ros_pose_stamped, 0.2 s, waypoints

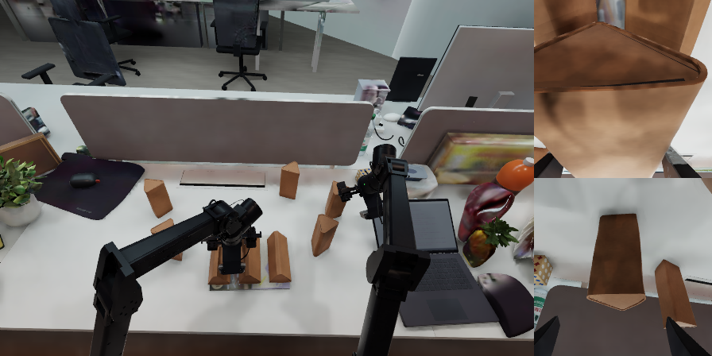R 523 -361 206, 47 15 -87, -30 95 0, 88. L 368 33 123, 33 6 -94, -12 99 2, 68. Camera -72 -56 878, 69 -2 -72, 1 -100 3
right_pose: {position: {x: 0.5227, y: -0.3611, z: 0.2060}, orientation: {x: -0.147, y: 0.956, z: 0.039, w: 0.250}}
right_gripper: {position: 0.0878}
left_pose: {position: {x: 0.3675, y: 0.0331, z: 0.1229}, orientation: {x: -0.055, y: 0.984, z: 0.020, w: 0.167}}
left_gripper: {position: 0.0677}

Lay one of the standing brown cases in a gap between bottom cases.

right_pose: {position: {x: 0.5234, y: -0.3618, z: 0.2064}, orientation: {x: -0.154, y: 0.955, z: 0.036, w: 0.249}}
left_pose: {position: {x: 0.3613, y: 0.0341, z: 0.1132}, orientation: {x: -0.024, y: 0.985, z: 0.038, w: 0.169}}
left_gripper: {position: 0.0503}
